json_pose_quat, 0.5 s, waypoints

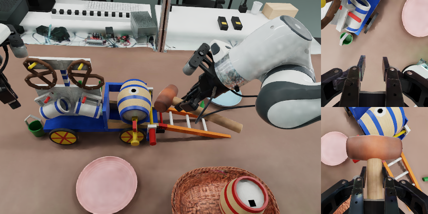R 319 27 268, 22 43 -88, 86 -51 -3, 30. L 309 495 293, 0 -12 -99, -82 -56 7, 28. Camera -107 182 745, 65 -14 -75, -9 -99 10
{"right": {"position": [0.319, 0.027, 0.268], "rotation": [0.135, -0.844, -0.475, -0.209], "gripper": 0.030}, "left": {"position": [0.309, 0.495, 0.293], "rotation": [0.054, 0.883, -0.465, 0.030], "gripper": 0.028}}

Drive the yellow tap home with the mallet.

{"right": {"position": [0.376, 0.022, 0.254], "rotation": [0.119, -0.885, -0.403, -0.201], "gripper": 0.000}, "left": {"position": [0.336, 0.552, 0.258], "rotation": [0.058, 0.833, -0.549, 0.030]}}
